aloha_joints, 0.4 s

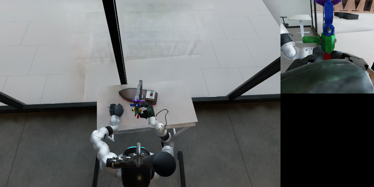R joints -36 -21 12 -34 48 74 -43, 319 -6 228, 25 96 -12, 97 -25 2, 12, tips -28 77 130, -23 90 127, -57 44 58. L joints -58 42 -98 18 43 54 8, 376 175 61, 36 46 -81, 80 -60 2, 27, tips 23 59 122, 23 90 125, 50 34 46. Camera 26 -8 1100, 42 -2 -91, -2 -100 1
[-1.010, 0.735, -1.718, 0.308, 0.753, 0.935, 0.141, 0.29, 0.023, 0.059, 0.122, 0.023, 0.090, 0.125, 0.050, 0.034, 0.046, -0.629, -0.373, 0.203, -0.594, 0.840, 1.293, -0.745, 0.13, -0.028, 0.077, 0.130, -0.023, 0.090, 0.127, -0.057, 0.044, 0.058]

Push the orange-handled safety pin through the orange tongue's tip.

[-0.990, 0.646, -1.710, 0.502, 0.736, 0.869, 0.165, 0.28, 0.023, 0.060, 0.122, 0.023, 0.090, 0.125, 0.050, 0.034, 0.046, -0.637, -0.409, 0.220, -0.579, 0.898, 1.260, -0.779, 0.00, -0.028, 0.077, 0.130, -0.023, 0.091, 0.128, -0.057, 0.044, 0.058]
